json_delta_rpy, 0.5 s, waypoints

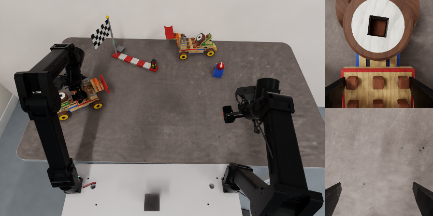R 233 -334 173, 42 6 -91, 14 -99 0, 87. L 389 356 74, -11 22 -97, 88 48 1, 77. Camera -142 -32 836, 52 -1 -86, 0 -100 1

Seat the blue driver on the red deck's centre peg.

{"right": {"position": {"x": -0.1, "y": 0.1, "z": -0.2}, "grip": 1.00}, "left": {"position": {"x": -0.2, "y": -1.3, "z": -0.1}, "rotation": {"roll": -0.5, "pitch": 0.1, "yaw": 0.0}, "grip": 1.00}}
